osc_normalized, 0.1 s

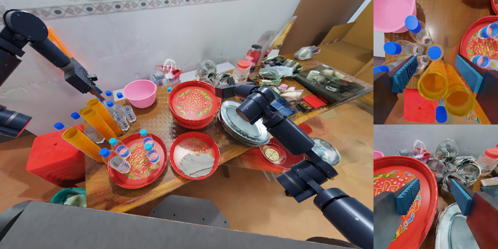R 763 -114 285, 81 31 -50, 37 -93 2, 44. L 606 500 299, 16 -20 -97, -78 -63 0, 57. Base. Head 7 53. Camera 154 11 715, 60 7 -79, 12 -99 0

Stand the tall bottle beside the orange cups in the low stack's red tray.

[0.000, 0.000, 0.000, 0.000, 0.000, 0.000, 0.05, 0.001, 0.001, 0.004, 0.000, 0.000, 0.000, -0.22, 0.000, 0.000, 0.000, 0.000, 0.000]
